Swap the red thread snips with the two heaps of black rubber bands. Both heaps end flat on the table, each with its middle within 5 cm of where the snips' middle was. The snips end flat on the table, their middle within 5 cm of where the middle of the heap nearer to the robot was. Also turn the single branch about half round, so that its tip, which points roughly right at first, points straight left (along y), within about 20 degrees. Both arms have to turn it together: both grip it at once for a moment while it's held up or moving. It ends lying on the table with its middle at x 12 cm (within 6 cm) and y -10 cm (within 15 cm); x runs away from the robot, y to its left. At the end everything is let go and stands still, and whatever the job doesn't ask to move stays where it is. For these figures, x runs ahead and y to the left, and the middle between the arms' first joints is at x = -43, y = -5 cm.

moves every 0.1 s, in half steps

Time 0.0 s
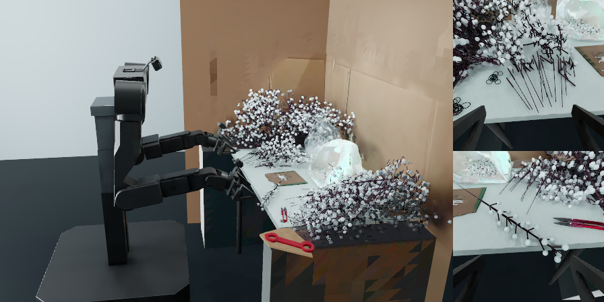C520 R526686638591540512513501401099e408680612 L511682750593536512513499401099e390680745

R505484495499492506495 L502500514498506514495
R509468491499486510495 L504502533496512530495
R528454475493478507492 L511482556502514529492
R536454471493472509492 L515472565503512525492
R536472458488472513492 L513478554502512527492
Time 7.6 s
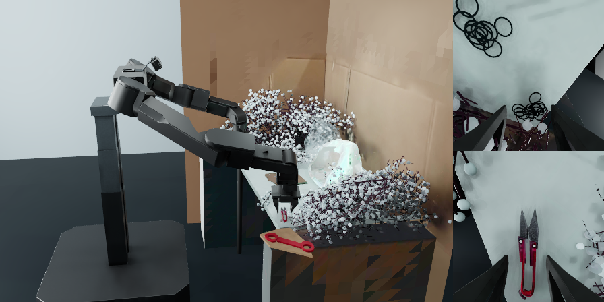C520 R554696613501598519600500495044e492616590 L515697785498600502421500439051e448620800

R498516498 L495514505
R500512498 L495514505
R500510498e509486509 L495514505
R499512496e509486509 L494514503
R495516489494498501500 L494514503
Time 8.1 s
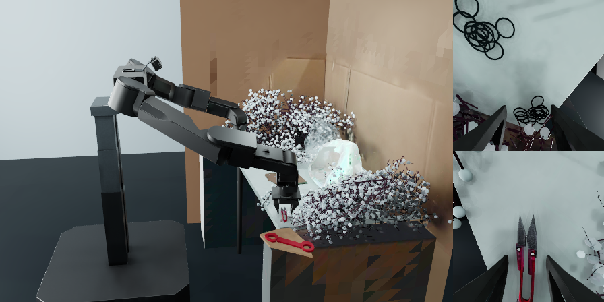C520 R554698614501598521600500495044e493614592 L516698785498600502421500439051e449620800

R498512488 L494510503
R498510488 L494510503
R498510488 L494510503
R498510488 L493510505
R498510488 L494510503
R498510488 L494510503
R498510488 L494510503
R498510488 L492510503
R498508488 L492512503
R498504488 L492512503499500504500
R498504488496500501495 L492512503499500504495
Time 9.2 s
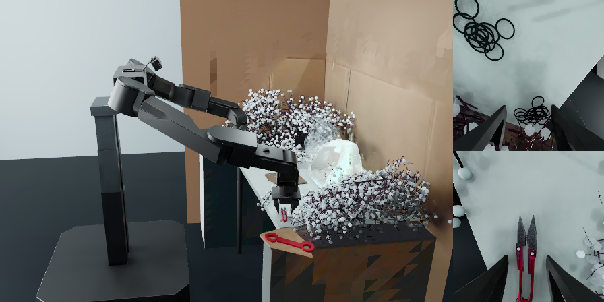C520 R554698614501598520600500496043e494614592 L516698785498600502420500440050e449620800

R497504490496500499495 L494512503499498504495
R500506488496502499492 L492512503499498504492
R499504492498502500492 L490512503501500504492
R495506493498500502492 L490512501501500504492
R495506493498500502492 L490512501499500504492
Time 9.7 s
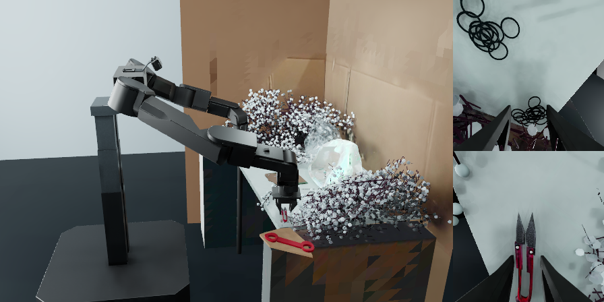C520 R555698614502598518600499496030e494614592 L517698786498600502421500439040e450620799

R497506494498500502492 L490512501500500502495
R497504495500500502492 L490512501500500502495
R497504492498502502492 L488512500499500504506
R499504492498502500492 L488512500
R499504492498502500492 L490512501
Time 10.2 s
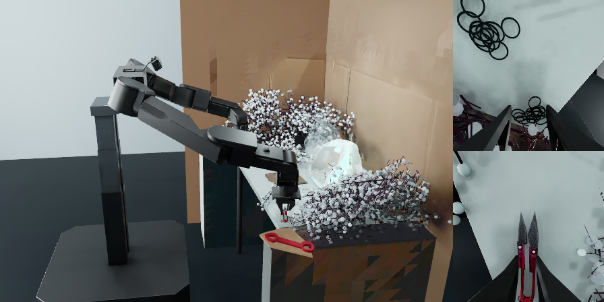C520 R554698613501598518600500496019e494614592 L517698786498600502421500439039e450620799

R499504496500500500492 L490512501
R498504500500500500495 L490512501
R498504498498500502495 L490512501
R498482500498500502506 L490490501
R497460495 L490468501
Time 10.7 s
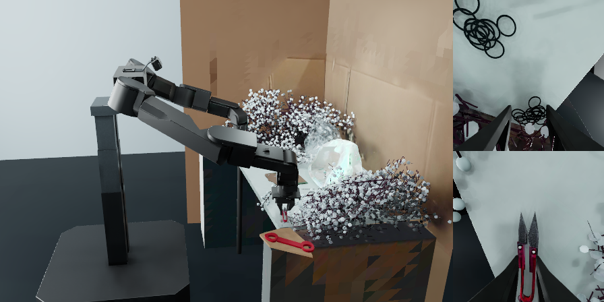C520 R554697613500599515600501495019e493614591 L515698785495600502421497439039e449620800

R503446505 L496452501
R506444501505498495500 L504440501
R508462503505498497500 L507454507501502494500
R507480505505498497500e501484494 L513468506501500492500
R506488503 L510478501501500494500
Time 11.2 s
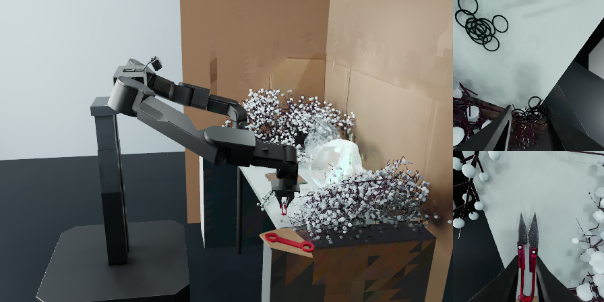C520 R553691613499598517600501495019e491613587 L514693785494600502421496439039e448618801

R506486497 L508480501
R510480497 L508482503
R510480499 L508482503
R510484501 L506484503
R506490501 L506488503
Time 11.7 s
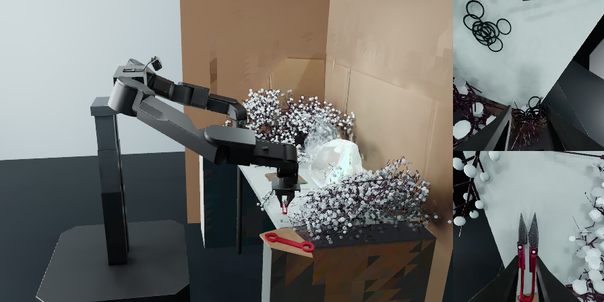C520 R554689613500598517600501495019e492612587 L515691785496600502421498439039e448618802

R504496503 L504494503
R500498500
hold
hold
hold
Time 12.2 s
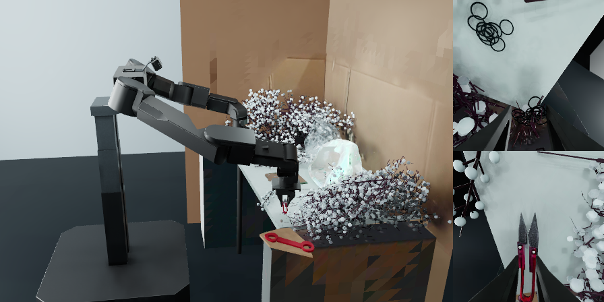C520 R554689613501598518600500496019e491612587 L515691785496600502421498439039e448617802

hold
R497480508500498500500 L501478494
R496460516 L504454488
R492466543502490498500 L514456459499496496500
R487482567502484498500 L521474436499492496500e521482493
R481494578504482501500 L515492421498498500500e530484486
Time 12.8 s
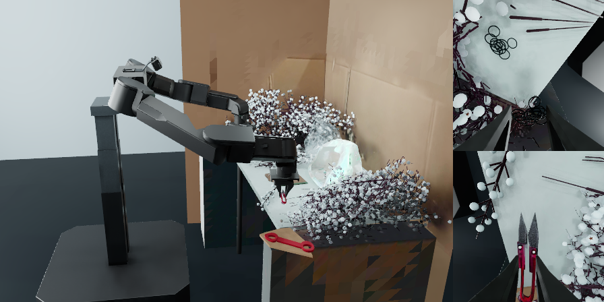C520 R552681619500599516600500501019e491612585 L517683779497600502426499433039e449615802

R479502580502482500500e510500517 L514496427504500503500
R474512587502482502500e515500526 L516504413500498502500
R472514585498478502500 L515510405498500502500
R481502592502480500500 L513510407498500502500e542494469
R479500594502480500500 L512512413498496502500e545486468
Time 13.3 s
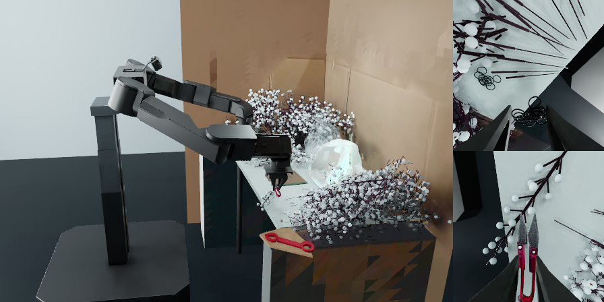C520 R548682636497599517599500513019e493612590 L522683762497600502431499428039e456614796

R477502592502480500500 L514504423502498500500
R478502590502480500500 L516504415500498500500
R478504590502482500500 L512508411500498502500
R478502590502482500500e520496547 L510508411498498502500e549488454
R480502576502484500500e519492541 L512508415500498502500e551480452
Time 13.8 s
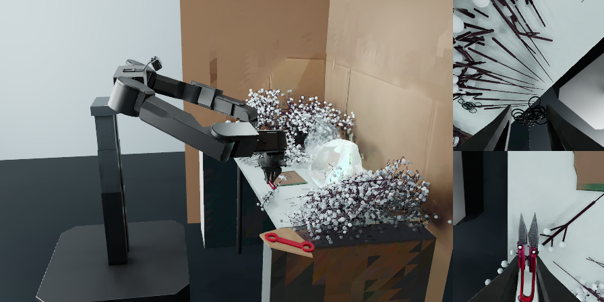C520 R543683653495599516597500526019e496613597 L526682744497600501437499422039e466613788

R486498559500486500500 L514502425506498501500
R489496551502490500500 L515506419502496500500
R491498539502494500500 L513512419500496502500
R495498525 L514512423502494502500e545488439
R496500518 L516512429502492502500e545480437
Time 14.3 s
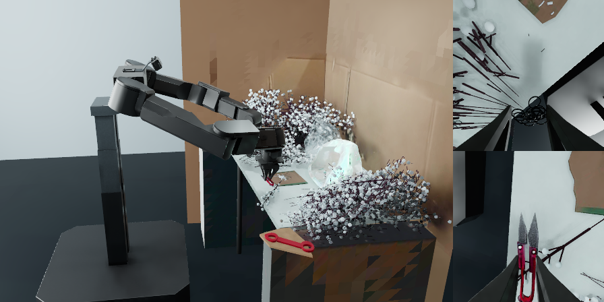C520 R542683658495599516595500530019e498613601 L530682726497600500441498419039e474612777

R496500516 L521516438506494501500
R498500516e507486511 L521528438504492501500
R498500516e509484511 L514538441502492502500
R498496512 L505550462e521506448
R498498512 L498558486e513506463
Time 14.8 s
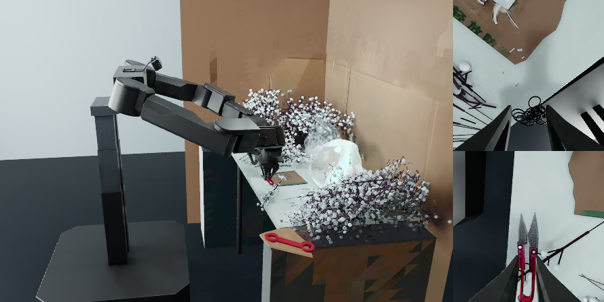C520 R542683660495599516595500531019e498611602 L534687710498600499445498417039e482612763

R497502508 L501550510510498503500
R498502502 L503538505
L498536498
L492538497
L494536499
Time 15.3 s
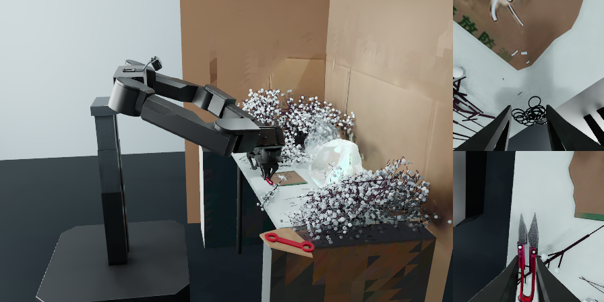C520 R541683660494599516595500531019e499611602 L535692711498600501446500416039e483613760

Re504486503 L496532499e506500483
Re504484503 L496526499e508494483
R503498492 L496522501
L506512501
L504512501
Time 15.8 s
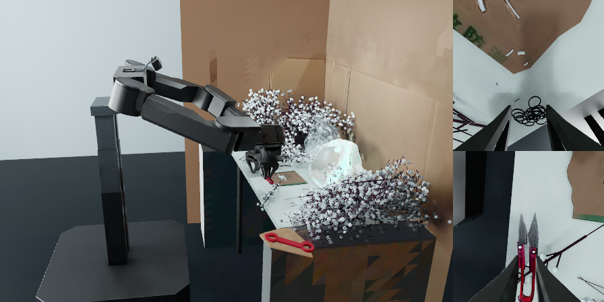C520 R541682661495599516595500532019e499609603 L534696711497600501446499416039e483614759

R498504498 L502514498
L500514498
L498514498
L498512498
L498512498
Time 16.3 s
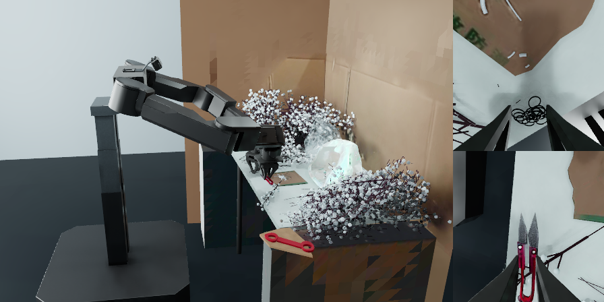C520 R541683661494599516595500532019e499609603 L534697711497600502446500416039e484614758

L498512498
L498508498
L498506500
L498504502
L498504500
L498504500
L498504500
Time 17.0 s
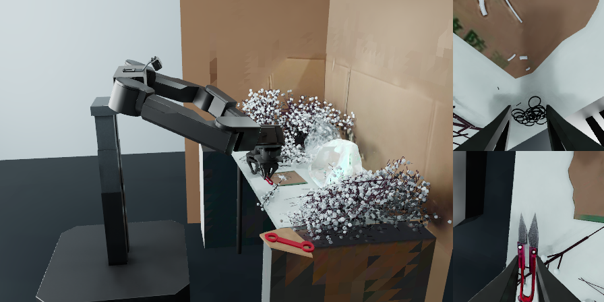C520 R541683661494599516595500532019e499609603 L535697711497600502446500416039e484614757

hold
hold
hold
hold
L500500500500500500514
L500500500500500500514
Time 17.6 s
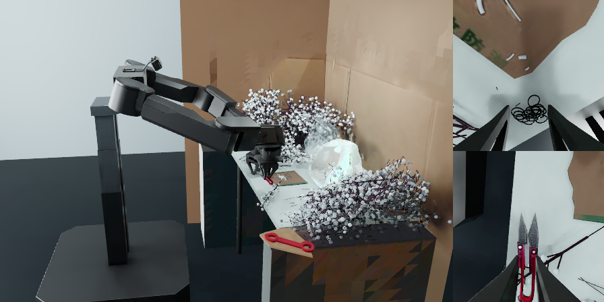C520 R541683661494599516595500532019e499609603 L534698711497600502446500416043e484614757

L500500500500500500509
hold
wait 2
L500476500
L500450500
R496500528500494500500 L498430514498498498500
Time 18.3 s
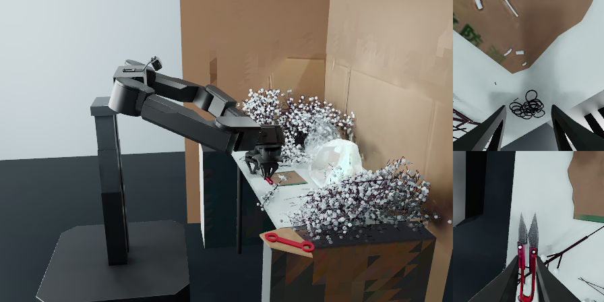C520 R541683661494599516595500532019e499609604 L533695711496600503446501416052e484613758

R493500554500488500500 L501416524495496495500
R493500566500486500500 L501424540497494495500
R495508570500486500500 L495452552497492495500
R498516558498490500500 L489472555495490495500e478468558
R498518556498492502500 L485484569497488495500e474472561
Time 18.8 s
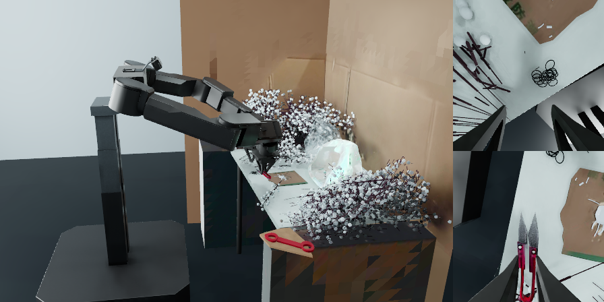C520 R539683677493598517590499544019e502609615 L532685722497600500455499411052e480606770

R497534540498494502500 L489482583503490494500
R501548522498498500500 L488486575499488494500
R499560506e499514536 L486488571499488496500
R494556501497502506500e500512530 L484488571499488496500
R491550493493500505500 L489488569497488495500
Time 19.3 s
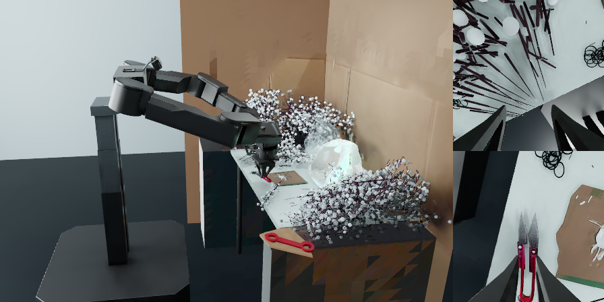C520 R540690682493598516588498547019e503610624 L530684742501600501465501406052e472603783

R494540497 L487486569497488495500
R493538493 L489490569497486495500
R489536494 L487492569497488495500
R490534497 L487494569497486495500
R490530497 L501494569496486497500
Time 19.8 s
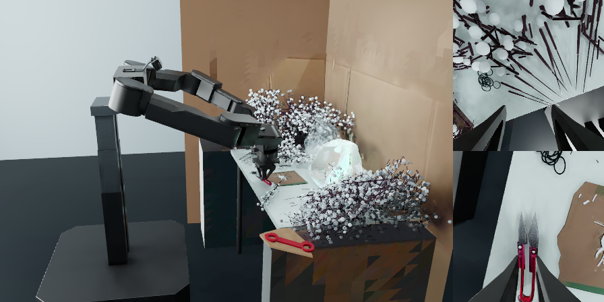C520 R540693682493598517588498547019e503611626 L528684758504600501475502403052e465602792

R490528497 L513494568496486497500
R490526497 L526494576499482494500
R491526495 L523512568499484496500
R488524496 L517526557500486498500
R488524496e499502508 L511530540500490500500
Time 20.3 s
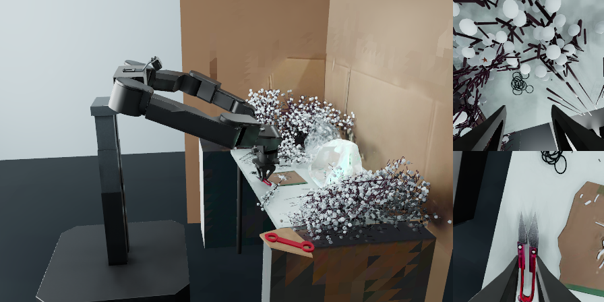C520 R540695682493598517589498546019e503612626 L532687773506600500485501401052e463603794

R488522496e501500508 L507526521
R495516493 L507520505
R500508500 L505520495
R498504502 L505512497
R498504500 L504508501
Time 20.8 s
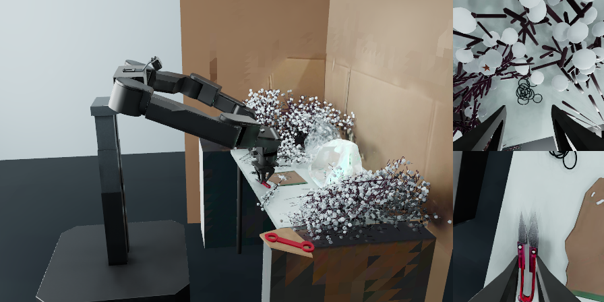C520 R539697682492599515589500546019e503612628 L532693774506600500486501401052e463606792

R498504500 L504508503
L502510500e496516499
L500512498e496516499
L503510496
L504502499
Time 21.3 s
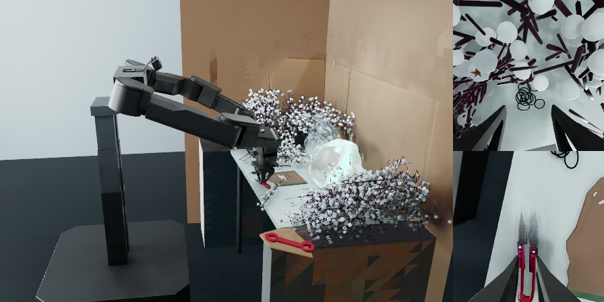C520 R539697682492598515589500546019e503612628 L532696775506600500486501401052e463609792

L506500499
L504500499
L503498496
L503496496
L505496497
L503496496
L505496497
